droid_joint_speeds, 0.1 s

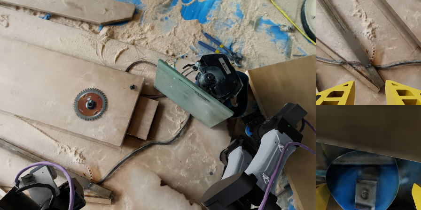R joints -85 47 21 -52 0 18, 11 -347 8, 1 -21 -98, -97 23 -6, 84. L joints 9 65 66 -68 6 12, 246 233 205, 40 -3 -91, -8 -100 0, 29. Camera 152 1 769, 21 -16 -96, -62 -78 0

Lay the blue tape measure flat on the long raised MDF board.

[0.08, 0.08, 0.04, 0.00, 0.04, 0.08, 0.09, 0.00, 0.00, 0.00, 0.00, 0.00, 0.00, 0.70]
